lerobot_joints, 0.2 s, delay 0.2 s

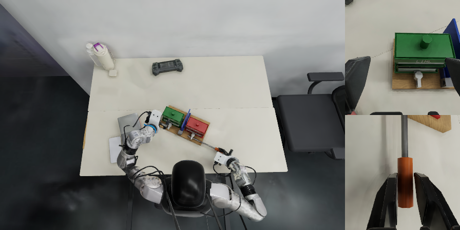R joints 23 -60 -4 -29 2 7 25, 217 -205 39, 65 34 -68, 76 -34 55, 16. L joints -57 58 -7 -12 -100 73 38, 358 123 190, 73 -32 -61, -40 -92 1, 79. Camera 36 51 1104, 34 2 -94, 3 -100 -1
{"right_j1.pos": 22.7, "right_j2.pos": -60.4, "right_j3.pos": -4.1, "right_j4.pos": -28.9, "right_j5.pos": 2.0, "right_j6.pos": 7.4, "right_j7.pos": 25.4, "right_grip.pos": 20, "left_j1.pos": -56.9, "left_j2.pos": 57.7, "left_j3.pos": -7.0, "left_j4.pos": -11.9, "left_j5.pos": -99.7, "left_j6.pos": 72.8, "left_j7.pos": 38.1, "left_grip.pos": 99}

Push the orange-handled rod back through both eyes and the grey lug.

{"right_j1.pos": 19.1, "right_j2.pos": -60.2, "right_j3.pos": -0.5, "right_j4.pos": -32.3, "right_j5.pos": 0.6, "right_j6.pos": 13.5, "right_j7.pos": 24.3, "right_grip.pos": 0, "left_j1.pos": -57.1, "left_j2.pos": 57.8, "left_j3.pos": -6.5, "left_j4.pos": -12.0, "left_j5.pos": -100.4, "left_j6.pos": 72.5, "left_j7.pos": 38.9, "left_grip.pos": 100}
